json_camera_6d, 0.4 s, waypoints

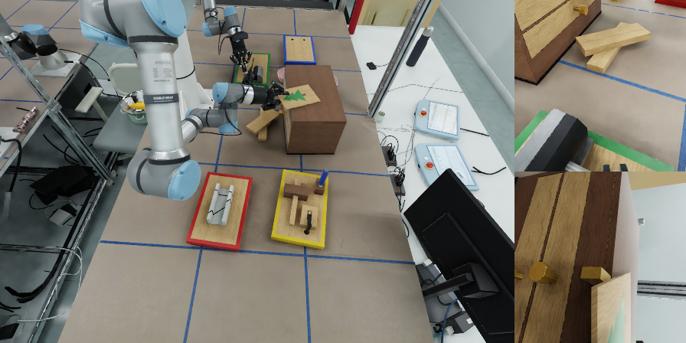R 122 -326 1164, 87 -7 48, 33 -64 -70, 40. L -75 -585 1513, 24 95 21, -93 29 -21, 12. Camera 1006, 1 -57 -82
{"right": {"position": [0.122, -0.326, 1.164], "rotation": [-0.356, -0.768, 0.532, 0.330, -0.636, -0.698], "gripper": 0.040}, "left": {"position": [-0.075, -0.585, 1.513], "rotation": [0.261, 0.142, -0.955, -0.934, 0.285, -0.213], "gripper": 0.012}}

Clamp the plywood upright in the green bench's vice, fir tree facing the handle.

{"right": {"position": [0.127, -0.344, 1.141], "rotation": [-0.354, -0.772, 0.529, 0.333, -0.632, -0.700], "gripper": 0.017}, "left": {"position": [-0.075, -0.584, 1.514], "rotation": [0.258, 0.139, -0.956, -0.934, 0.290, -0.210], "gripper": 0.000}}
